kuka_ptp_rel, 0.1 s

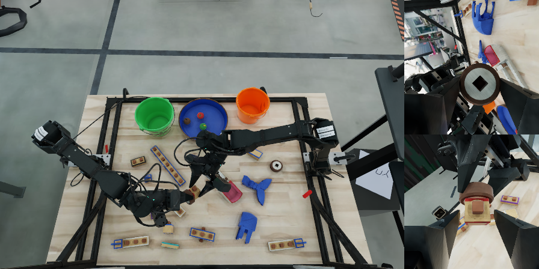R joints 0 110 82 -14 -46 -11, -116 39 197, -70 54 -47, 70 64 -31, 46. L joints -35 83 51 -3 -38 83, -142 72 202, 12 -88 -45, 21 47 -86, 51. Camera -297 9 1021, 43 1 -90, -1 -100 -2

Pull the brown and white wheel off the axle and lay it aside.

R: PTP_REL {A1 0.07, A2 0.25, A3 0.03, A4 0.25, A5 0.03, A6 0.04}
R: GRIP(45.7)
L: GRIP(35.8)
